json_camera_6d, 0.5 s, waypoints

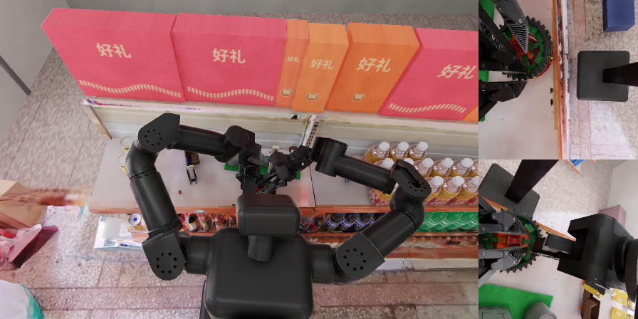R 91 119 1140, -65 57 51, -31 -81 50, 22. L 37 119 1145, -2 52 86, -100 -6 2, 14. Camera 1088, 1 -53 -85
{"right": {"position": [0.091, 0.119, 1.140], "rotation": [-0.697, -0.165, -0.698, -0.311, -0.808, 0.501], "gripper": 0.022}, "left": {"position": [0.037, 0.119, 1.145], "rotation": [-0.061, 0.854, -0.517, -0.998, -0.060, 0.019], "gripper": 0.014}}

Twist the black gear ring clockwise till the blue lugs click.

{"right": {"position": [0.091, 0.119, 1.140], "rotation": [-0.697, -0.165, -0.698, -0.310, -0.808, 0.501], "gripper": 0.011}, "left": {"position": [0.037, 0.115, 1.150], "rotation": [-0.180, 0.843, -0.508, -0.984, -0.163, 0.078], "gripper": 0.000}}
